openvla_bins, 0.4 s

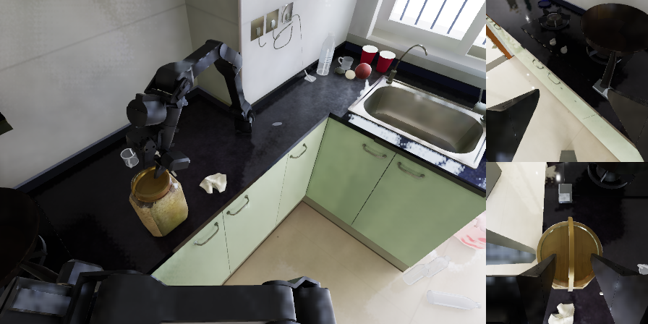R -242 21 719, -37 84 40, -73 -53 44, 43. L -320 278 439, -74 44 51, -1 -76 65, 86. Camera 792, -1 -65 -76

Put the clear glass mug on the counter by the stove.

127 92 129 132 125 121 237 128 128 128 128 128 128 255
